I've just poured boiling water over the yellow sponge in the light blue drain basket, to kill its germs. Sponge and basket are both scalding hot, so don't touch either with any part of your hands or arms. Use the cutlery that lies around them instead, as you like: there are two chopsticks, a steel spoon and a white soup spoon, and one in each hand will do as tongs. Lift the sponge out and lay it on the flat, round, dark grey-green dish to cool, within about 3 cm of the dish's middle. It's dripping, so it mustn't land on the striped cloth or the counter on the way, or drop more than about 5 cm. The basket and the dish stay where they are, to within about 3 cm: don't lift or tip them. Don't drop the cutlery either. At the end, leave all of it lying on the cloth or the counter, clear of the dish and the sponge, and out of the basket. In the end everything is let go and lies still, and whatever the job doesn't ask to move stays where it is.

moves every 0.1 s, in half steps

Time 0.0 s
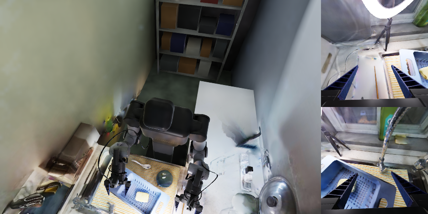C552 R431796299496560420400500505103e442790404 L536795274471559425407500536103e569791375

R496502502499500502494 L500500500499496495494
R494504506498500503494 L501502503498494492494
R485510517494502506487e470494552 L495502509495492485487e519498499
R478512526490502508490e459490573 L500506512494486478490e524496498
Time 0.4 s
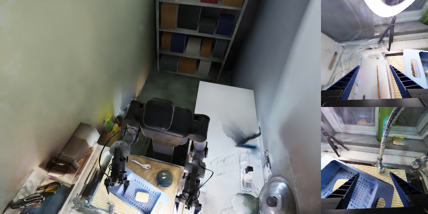C552 R428796301493557418400497506092e440789411 L537796274482559422405510529092e570791376

R473518547492502509484 L498512520494490475484
R468516558493502508489 L496514526494494478489
R473512547495502504494e475474583 L497512521496496486494e528494503
R472510548496502502490e468466581 L498514522498500492490e552490503
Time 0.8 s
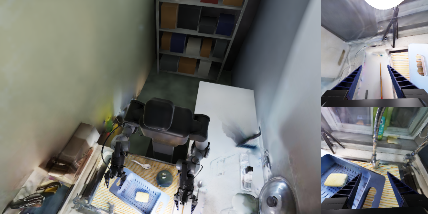C552 R422799310490552415401494508077e437785428 L537798279494558419406523523078e573790378

R473508558495500504491 L506516525496504491491
R463512567495504504495 L506520529495504492495
R466512566496504502491 L508522530496504495491
R467512569500504500491e498444582 L507526532497506501491e552482538
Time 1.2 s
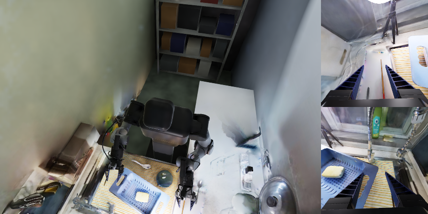C552 R416801323488549414401492509065e437776446 L539802284494556417407527525065e581788385

R467510569500504500495e496438579 L510526531497508501495e556478540
R468512567 L509528533499510502500
R469516568498504499500 L509530536499508506500
R467518569 L512530535499508506500
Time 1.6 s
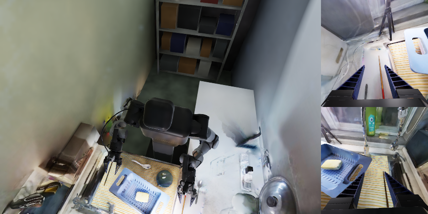C552 R411802336487547413401493511062e436763460 L540807290487553417408525531063e591783395

R468522570502506497500 L514534536499508509500
R471524569504506498500 L513536538501506510500
R472524567504506498500 L517542538502506508500
R472530567505506496500 L516544540502506513500
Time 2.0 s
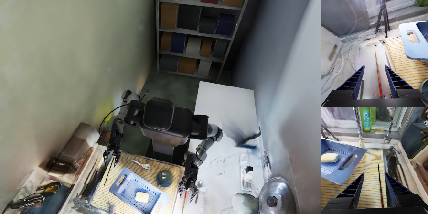C552 R405807349485548414401495515062e435749469 L542814298477551417408517536063e597776406

R476536565505508496500 L518550541504502514500
R482536559505508496500 L517548538503502511500
R489524538505504496500 L512532523501502505500
R493524528504504498500 L512530519503498506500
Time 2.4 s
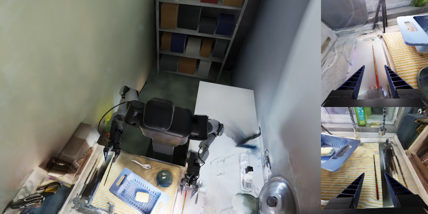C552 R401812359482551416402497519062e433740471 L544822304472551418408509537063e599770414

R494524522502506497500 L510528518502496508500
R495526525505506496500 L511530520503496506500
R496520519502506497500 L510524515501498505500
R498516515 L507518511502498504500
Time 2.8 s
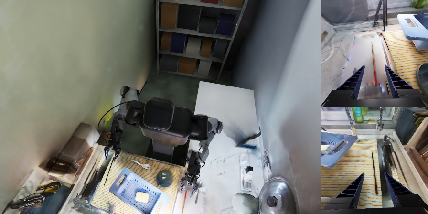C552 R401816363480553417403499522062e434739472 L545826307471550419407504536063e597769417

R497514512501504498500 L508516510502498504500
R497512512 L505512508
R497510510503502499500 L507514509
R498510508 L505510508501498503500
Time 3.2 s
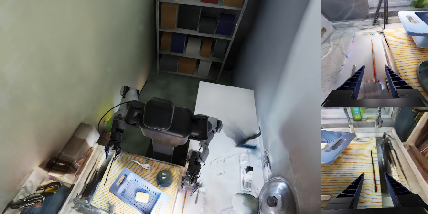C552 R400819365480554418403499524062e434739472 L545829309470550419406502535063e597768419

R498510508501502498500 L505510508
R498508508 L504510505501500503500
R500504504 L503506502
L504504500
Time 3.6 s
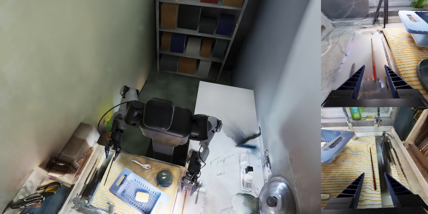C552 R400820366479554419403500525062e434739472 L546830310469550419406500535063e596768419

hold
hold
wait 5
R501520498500498500460 L499512495500500500460
R500540496498496499460 L497526489500500500460
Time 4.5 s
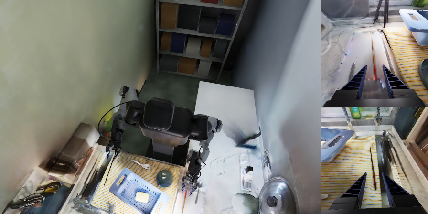C552 R400822366480554418403500524040e432739471 L546832309469550419406500535040e596769419

R502552492497494501472 L494534487500500500471
R502556492497492501491 L494536487500500500491
R502534497497494501500 L495522492
R500522500 L497518498
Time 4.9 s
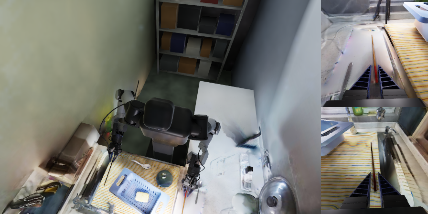C552 R400831365483552416402500520022e425743467 L546838307470550419406500535022e594772416

R501522498 L496522500
R501518498 L497520501
R501512498 L498512499
R502510501503500499478 L500508500501500498478
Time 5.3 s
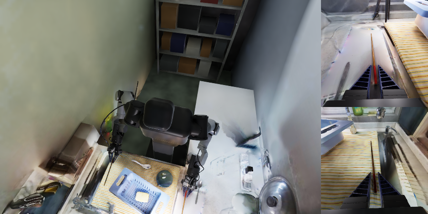C552 R400833364483551416402500520016e424744466 L545840306469549419406500535016e592773416

R502510504503500499478 L501506503501500498478
R501510505503500499490 L500506504501500498490
R500510507503500499494 L500506504501500498494
R502510508504500500494 L500506504503500499494
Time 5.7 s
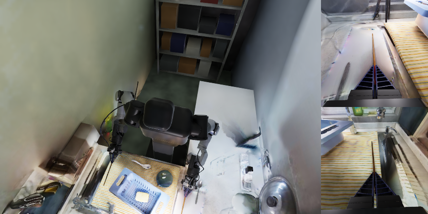C552 R400833364483551416402500520006e424745466 L545840306469549418406500535007e592773416

R502510508504500500494 L500506504502500501494
R502494508 L500490504
R502478508 L501474505
R501464503 L499460502
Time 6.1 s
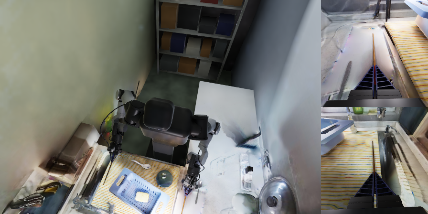C552 R400830365483553417402500520006e425743467 L546838307470551419406500535006e594772416

R498458496 L493452496
R499476497 L493468496
R499492497 L495484497
L497492498
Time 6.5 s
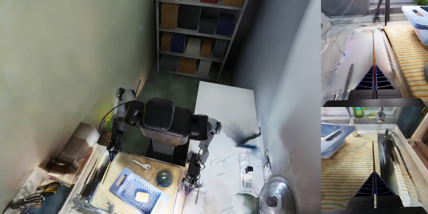C552 R400826365483553417402500520006e426740469 L546834307470550419406500535006e596770417

L496492495
L496492495
L496492495
L497494498
L498496499
hold
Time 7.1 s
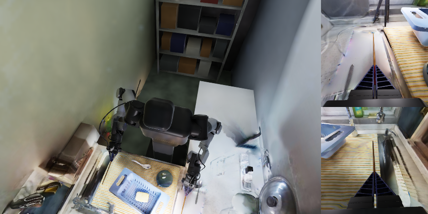C552 R400826365483553417402500520006e427741469 L545833307469550419406500535006e596770416

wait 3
R499496497503500499495 L500494496503500499495
R497492494505502499495 L500490493
R494482487509504496495 L494478487506500501495
R491478483512506495495 L495474485511500504495
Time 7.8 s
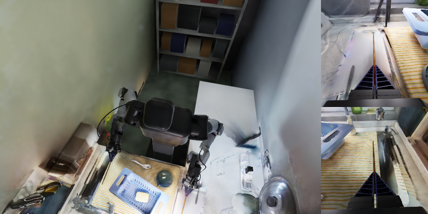C552 R400825364482558421402501522006e431743469 L545831306470553421406497534006e600770412

R489470475514508496495 L492464479510502506495
R487470474514508496495 L493464480510502503495
R488462470515506495495 L494456475512502503495
R489462471517506494495 L492450474514502504495
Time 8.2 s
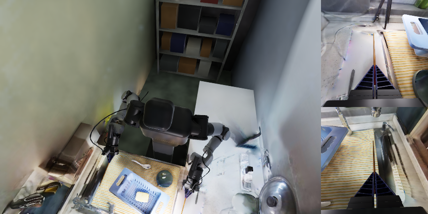C552 R398820360481569430404503528006e433752466 L544824302467560427407490535006e608768401

R492454465517506494495 L489440471513502505495
R494450464519504491495 L488438472517502507495
R496444460519502491495 L485432470519502507495
R497442461518502490495 L482428471519504507495
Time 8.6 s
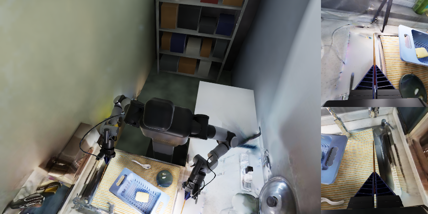C552 R397811354485580443406506533006e417756456 L541812298462569438408480533006e615763383

R503442463516500489495 L480424472519506507495
R505440464514498488495 L479426473519504507495
R510440467513496487495 L475426476521504508495e496472407
R512440468513496487495 L474428480524506507495
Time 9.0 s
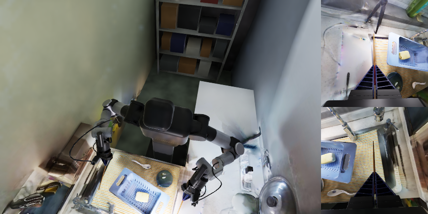C552 R400799347495588452407513533006e400751441 L535798295455576453411468532006e617756363

R521438468509492484495 L469424482524508507495
R528434468508488482495e452464432 L463424488525508508495
R534438469507484481495 L458428496529510510495
R540442468503482479495 L456434504530512508495
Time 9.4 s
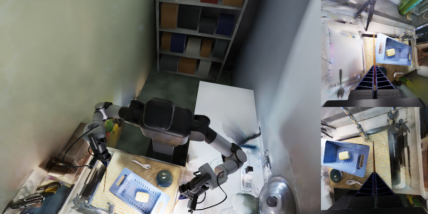C552 R408786341513590458406525525006e390744428 L527784295447581474416455531006e612749346

R544456473504478477495 L457448510528512507495
R546466474504474477495e477460456 L456458516528512507495
R544480477506472478495e481464457 L459476522529514506495
R538490478506472478495 L462486524527514505495
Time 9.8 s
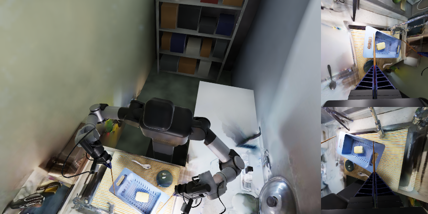C552 R418780337536587466409540507006e386738418 L518776299442582497421445528006e604746335

R537502477508472479495 L468502527526514504495
R534512478511472481495 L472512528523514504495
R528522480514472485495 L478524529521512503495
R521526480512476488495e501496436 L484528528518512501495e487502490
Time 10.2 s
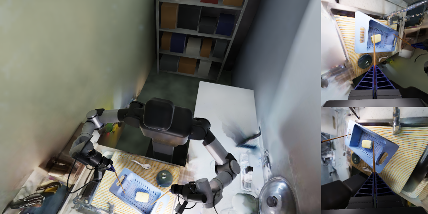C552 R424783333552583481415551491006e385738405 L512779305441579515426439527006e598748331

R515522486510484492495e502494453 L490522522513510501495e495494492
R507520488508488495495 L496520511510506499495
R506518490508488495495 L497520510509504501495
R503518490506492497495 L496518511509504501495
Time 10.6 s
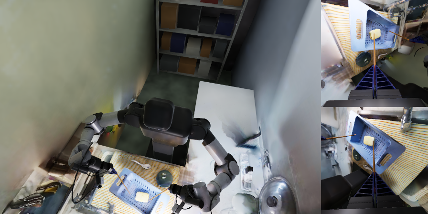C552 R426787330557582491418556486006e386738396 L511783308441577523427437526006e597748330

R502514492505494499495e501486479 L498516508507502500495
R503512495504494498495e498480483 L498512508505502499495e504492498
R499510495503496499495 L499510506504504500495e504488498
R501510494503496499495 L500512504
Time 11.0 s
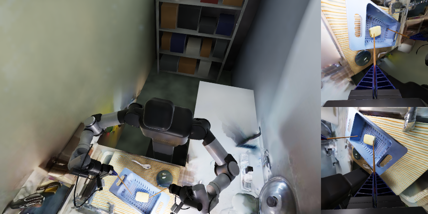C552 R427789329558581496419557484006e387737392 L510785310442576527428436525006e597748329

R501510494503494499495 L500512504504502500495
R500510496503496499495 L499510506
R499506497e498484492 L500506504
Re497482498
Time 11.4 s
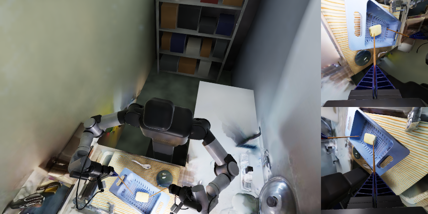C552 R428791329559581498420558483006e387737390 L510787310442576529428435525006e596749329

R496500500
hold
hold
R503510499503502499495 L503514499500502500495
R507518500 L505526496497504501495
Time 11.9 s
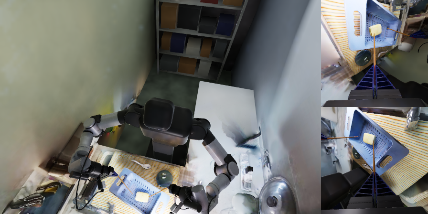C552 R428792328559581499420558484006e387737390 L511788311442576529429435526006e596749330

R512534500501504498495 L506544494497504501495
R512546500501504498495 L505554496497504501495
R509534505 L504538498
R511524502e501500498 L496524500
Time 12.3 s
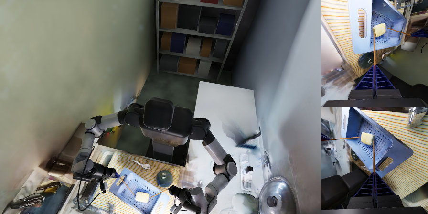C552 R430799328560580498420559486006e388740390 L511796310442576530429435529006e596753331

R511526497e501500498 L488524500
R513518501 L485520503
R515506497 L486510501
R515502497 L487500499
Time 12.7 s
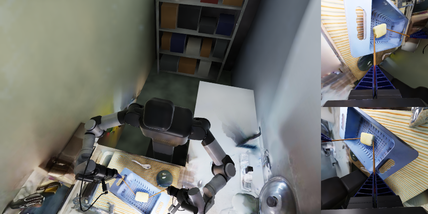C552 R432801328560580498420559486006e388740390 L508799311442576530429435529006e594754331

R513500498 L489496498
R507494500 L494494499
R505490499 L496492500
R504480500 L497480501
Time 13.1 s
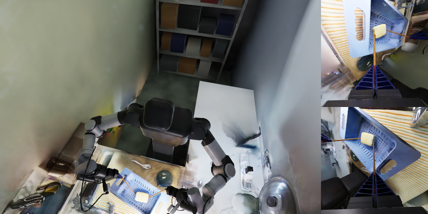C552 R433800328559581498420559486006e388739390 L507798311443576530429436528006e593754330

R504470500 L497470501
R503472499 L497470498
R503480499 L497476498
R504488500 L498486499
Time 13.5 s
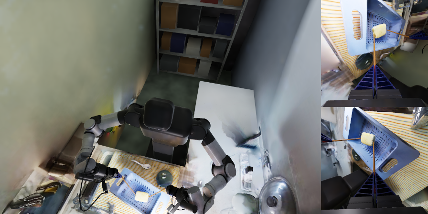C552 R434796328559580498420558486006e388738390 L507794311443576530429436528006e593752329

R504494500 L498492499
R502496501 L498494499
R502498501 L498496499
L498496499
L498496499
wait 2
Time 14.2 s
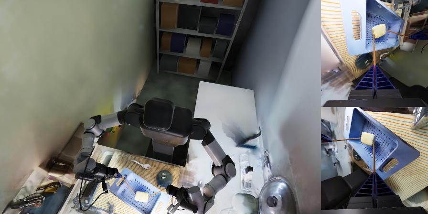C552 R434796328559580498420559486006e388737390 L507794310442576530429435529006e594752329

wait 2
R502494501 L499494502
R502488501 L499488502
R503476502 L501476503
R504466500 L503468502
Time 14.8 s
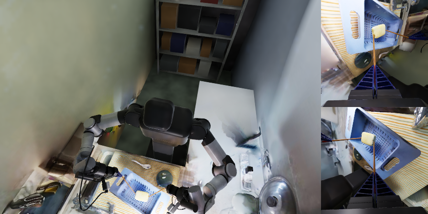C552 R434792328560580498420559486006e387736390 L507790311442576530429435528006e594750329

R506454501 L505456503
R508446502 L504448505
R513444505500500500495 L511446509
R517446510 L515448514
